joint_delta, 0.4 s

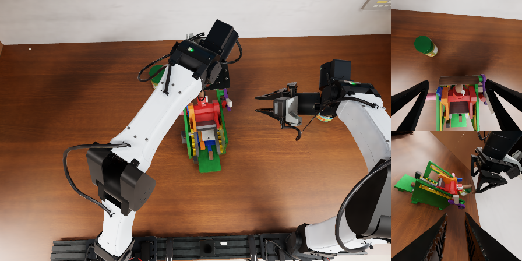R joints -9 101 74 -50 -67 -119, 367 -148 198, 23 89 -39, 78 7 62, 31. L joints -34 123 126 -70 -17 -35, 444 14 207, 47 3 -88, 9 -100 2, 95. Camera 67 31 785, 36 0 -93, -2 -100 -1

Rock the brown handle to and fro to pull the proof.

R500500500500500500501 L495478499499501499501
